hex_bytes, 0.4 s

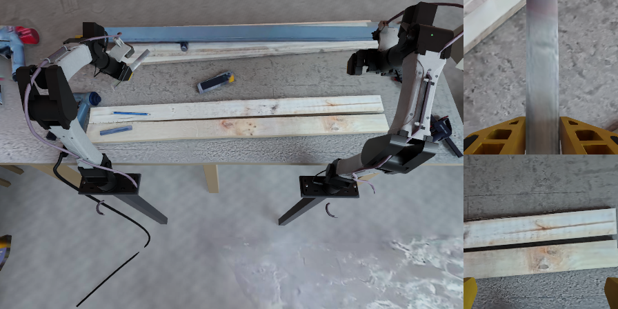R 429 613 545, 1 88 48, 100 0 -2, 94. L -401 817 690, 19 90 39, 86 4 -51, 22. Camera 924, 2 92 39, 100 -2 0

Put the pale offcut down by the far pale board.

800800800800800800000A63BDFA686A7836A7BFFF
